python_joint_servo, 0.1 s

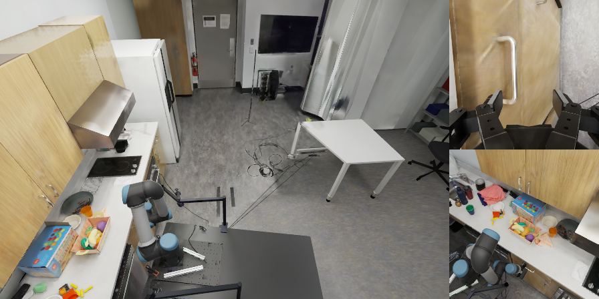R joints -255 -58 142 -189 -69 19, 320 -347 124, 40 -14 -91, -91 0 -41, 60. Camera -315 737 1821, -7 -76 -65, -100 9 0
arm.servo_j([-4.455, -1.008, 2.486, -3.302, -1.211, 0.335])
arm.gripper.move(0.060)

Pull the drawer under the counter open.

arm.servo_j([-4.433, -0.914, 2.452, -3.368, -1.217, 0.358])
